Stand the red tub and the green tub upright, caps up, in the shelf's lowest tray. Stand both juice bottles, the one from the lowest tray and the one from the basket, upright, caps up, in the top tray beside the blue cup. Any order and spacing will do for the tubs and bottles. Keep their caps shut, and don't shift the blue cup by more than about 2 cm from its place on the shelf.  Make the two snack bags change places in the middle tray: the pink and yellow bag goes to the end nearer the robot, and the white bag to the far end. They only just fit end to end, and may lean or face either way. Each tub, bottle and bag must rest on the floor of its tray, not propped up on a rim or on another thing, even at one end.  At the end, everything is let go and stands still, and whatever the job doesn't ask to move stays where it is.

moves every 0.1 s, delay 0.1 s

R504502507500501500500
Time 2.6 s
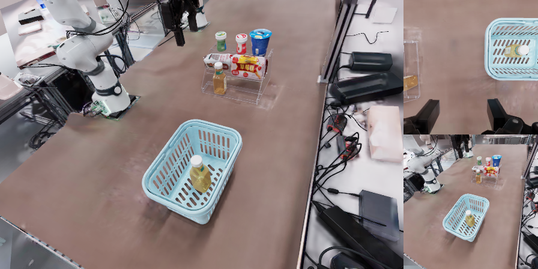C548 R482577411504600500456502410062e375518470

R508504515500503500500
R515507528500505500500
R518509535500506500500
R522511544500508500500
R524513549500509501500
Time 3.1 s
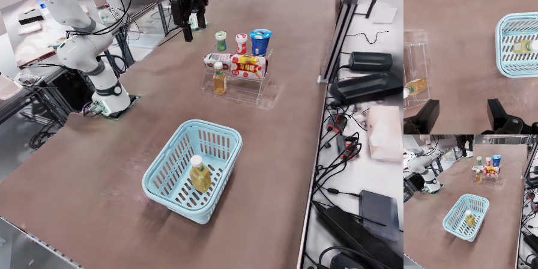C548 R488580424504600501449502414062e376518472

R527514552500509501500
R528514551499509501500
R528513550499509500500
R527513551500510500500
R528513550500510500500
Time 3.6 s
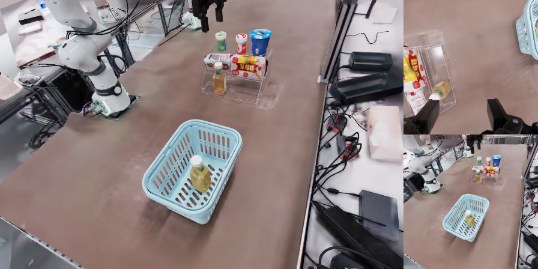C548 R502587453502600500435502424062e382519474

R529513550500509501500
R529513551500509501500
R528512551500510501500
R527512550499510501500
R528512551499509501500
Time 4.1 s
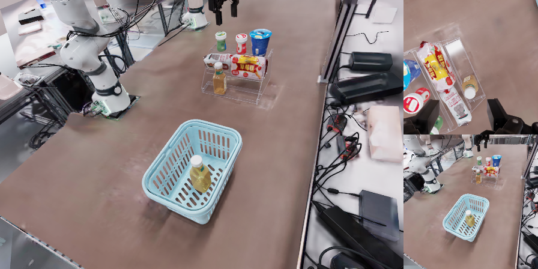C548 R516595481501600501422501437062e394524475

R528514551500510501500
R529514550500511501500
R525521544500509501500
R522527540499506500500
R516532527
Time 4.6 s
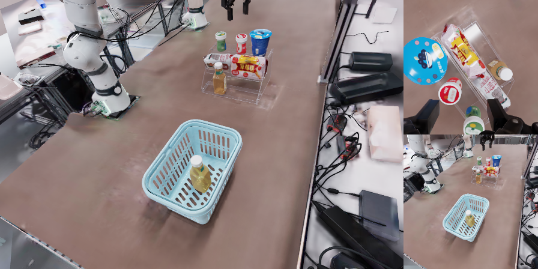C548 R529605508500600500413500451062e411533480

R513531520
R508525511
R506520507
R502509503
hold
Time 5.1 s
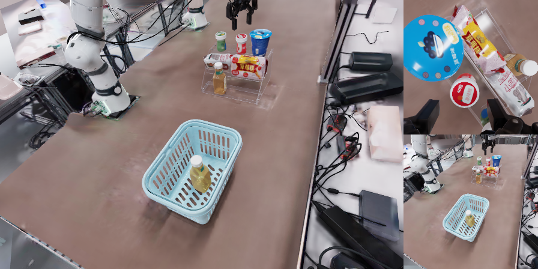C548 R533618516500600500412500452062e418539483

R500498498
hold
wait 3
R500512500
R500524500
R502529500
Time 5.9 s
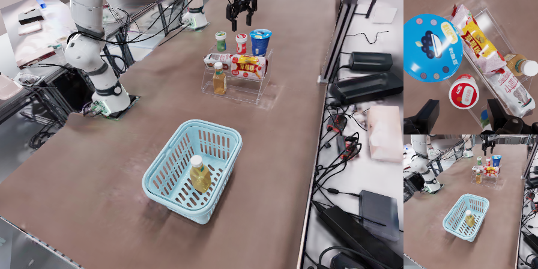C548 R533621516500600500412500452062e418539483

R502525500
R501520500
R501520501
R502512501
R502503500
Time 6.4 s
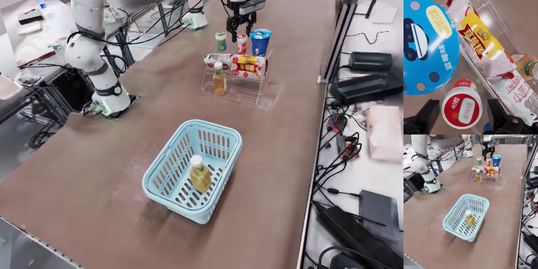C548 R533633516500600500412500452062e419540482

R501498500
hold
hold
hold
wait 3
R500500500500500500460
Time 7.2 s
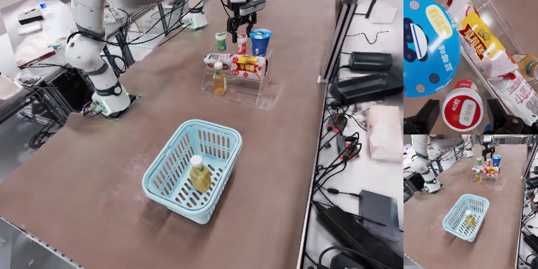C548 R533633516500600500412500452062e419540482

R500500500500500500460
R500500500500500500460
R500500500500500500460
R500500500500500500460
R500500500500500500460
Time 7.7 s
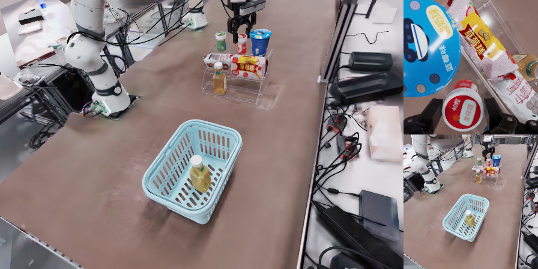C548 R534633516500600500412500452055e419540482

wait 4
R495488502
R491475504
R486467498
R485470492
R487485478501511501490
